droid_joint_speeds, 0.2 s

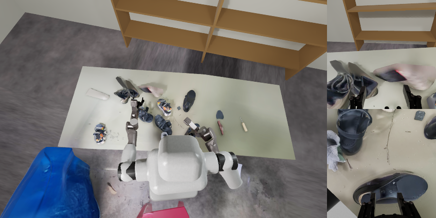R joints -27 25 -11 -124 -25 64 42, 257 -176 146, 27 22 -94, 62 -79 -1, 42. L joints -3 14 12 -76 -11 3 -1, 578 235 196, 95 -14 -28, -16 -99 -4, 70. Camera -2 49 1435, 35 -2 -94, -9 -100 -2

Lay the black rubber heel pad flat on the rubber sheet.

[-0.29, -0.27, 0.02, -0.08, -0.41, -0.16, 0.09, 0.41, 0.00, 0.00, 0.00, 0.00, 0.00, 0.00, 0.00, 0.00]
